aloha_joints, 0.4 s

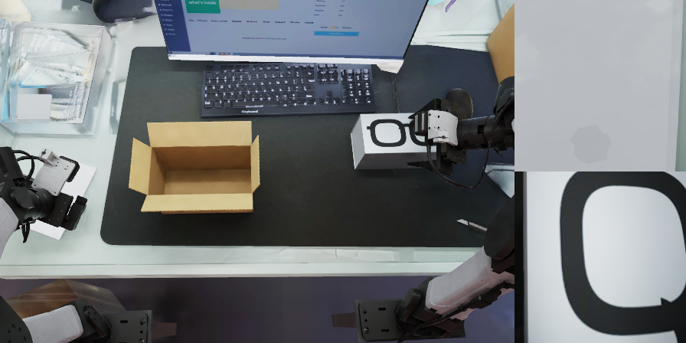R joints -25 104 76 -65 -42 -116, 339 -342 109, 26 62 -74, 96 -11 24, 94. L joints 23 82 41 -30 7 45, 269 399 29, 34 1 -94, -38 -91 -15, 94. Camera 8 -2 865, 35 -2 -94, -5 -100 1
[0.394, 1.426, 0.709, -0.524, 0.117, 0.785, 1.00, -0.438, 1.821, 1.335, -1.133, -0.739, -2.019, 1.00]

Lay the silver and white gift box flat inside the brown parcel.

[0.396, 1.478, 0.670, -0.408, 0.114, 0.788, 1.00, -0.429, 1.857, 1.354, -1.087, -0.742, -2.015, 1.00]
